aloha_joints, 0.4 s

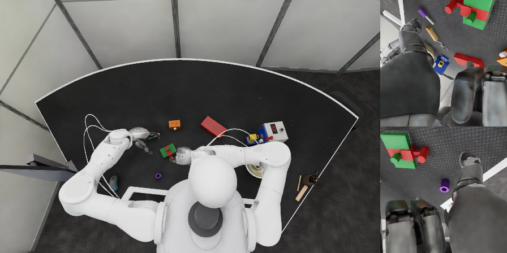R joints 100 -20 -22 110 -123 12 -4, 314 122 159, 30 12 -95, -20 -96 -19, 94, tips -67 -43 196, -65 -155 196, -28 -79 95, -8 -80 88, 11 -86 81. L joints 121 -79 -47 93 -84 10 28, 383 295 169, -29 -45 -85, 94 -28 -17, 93, tips -63 47 191, -66 159 191, -26 85 90, -5 87 85, 13 92 75. Camera 33 53 1293, 40 2 -92, 6 -100 0
[2.104, -1.382, -0.824, 1.631, -1.467, 0.168, 0.496, 0.97, -0.063, 0.047, 0.191, -0.066, 0.159, 0.191, -0.026, 0.085, 0.090, -0.005, 0.087, 0.085, 0.013, 0.092, 0.075, 1.752, -0.358, -0.382, 1.923, -2.145, 0.215, -0.076, 0.98, -0.067, -0.043, 0.196, -0.065, -0.155, 0.196, -0.028, -0.079, 0.095, -0.008, -0.080, 0.088, 0.011, -0.086, 0.081]

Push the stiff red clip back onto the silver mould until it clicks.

[2.113, -1.392, -0.821, 1.632, -1.473, 0.178, 0.503, 1.00, -0.063, 0.047, 0.191, -0.066, 0.159, 0.191, -0.026, 0.085, 0.090, -0.005, 0.087, 0.085, 0.013, 0.092, 0.075, 1.759, -0.369, -0.380, 1.937, -2.143, 0.218, -0.073, 1.00, -0.067, -0.043, 0.196, -0.065, -0.155, 0.196, -0.028, -0.079, 0.095, -0.008, -0.080, 0.088, 0.011, -0.086, 0.081]
